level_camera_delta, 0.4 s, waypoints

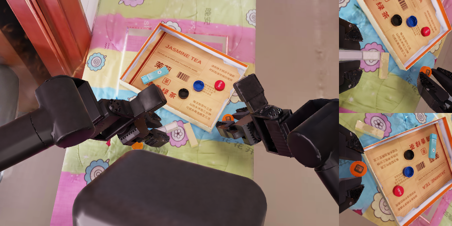R 158 928 373, -30 84 46, 84 0 55, 29. L -23 930 345, 51 83 21, 40 -1 -92, 18. Camera 1002, 0 92 39, 100 0 0

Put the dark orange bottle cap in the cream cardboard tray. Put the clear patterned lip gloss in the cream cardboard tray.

R488500634500499500487 L532500633501495500485
